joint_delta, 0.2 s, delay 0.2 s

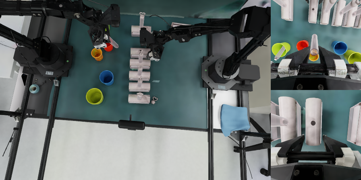R joints -14 9 32 16 26 -32, 81 -57 46, -2 42 -91, 100 6 0, 50. L joints 9 -19 26 -1 62 1, 49 135 220, 3 -35 -94, -99 -14 2, 19. Camera -315 -9 901, 20 1 -98, 8 -100 1

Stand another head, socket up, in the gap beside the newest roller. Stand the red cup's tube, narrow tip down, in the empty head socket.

R492425506481570525499 L500500500500500500481
